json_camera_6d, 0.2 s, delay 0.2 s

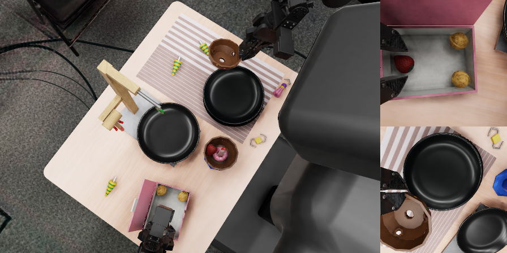R 159 -223 962, -37 37 85, -93 -18 -33, 5. L -86 316 971, 9 -4 100, 95 32 -7, 41. Camera 1058, 0 -21 -98
{"right": {"position": [0.159, -0.223, 0.962], "rotation": [-0.027, 0.913, -0.406, -0.927, -0.175, -0.333], "gripper": 0.005}, "left": {"position": [-0.086, 0.316, 0.971], "rotation": [0.313, -0.947, -0.068, 0.946, 0.318, -0.069], "gripper": 0.041}}

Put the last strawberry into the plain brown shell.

{"right": {"position": [0.159, -0.222, 0.962], "rotation": [-0.027, 0.913, -0.406, -0.927, -0.175, -0.332], "gripper": 0.000}, "left": {"position": [-0.084, 0.315, 0.981], "rotation": [0.316, -0.946, -0.069, 0.945, 0.321, -0.070], "gripper": 0.042}}
